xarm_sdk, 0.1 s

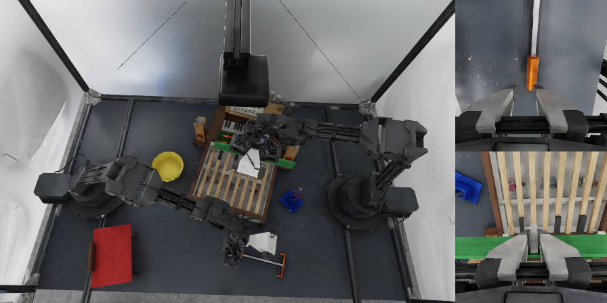R 86 -79 181, -8 2 -100, 24 97 0, 10. L -173 -21 36, -14 6 -99, -97 18 15, 24. Camera -283 6 998, 43 0 -90, 4 -100 2
right.set_servo_cartesian([85.9, -78.8, 180.5, 179.9, -4.7, 165.9])
right.set_gripper_position(135)
left.set_servo_cartesian([-173.0, -21.4, 36.4, 171.2, 1.7, -100.9])
left.set_gripper_position(323)

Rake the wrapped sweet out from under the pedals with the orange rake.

right.set_servo_cartesian([85.9, -78.9, 180.5, 179.9, -4.7, 165.9])
right.set_gripper_position(0)
left.set_servo_cartesian([-181.0, -26.5, 47.3, 170.9, -0.4, -101.8])
left.set_gripper_position(336)
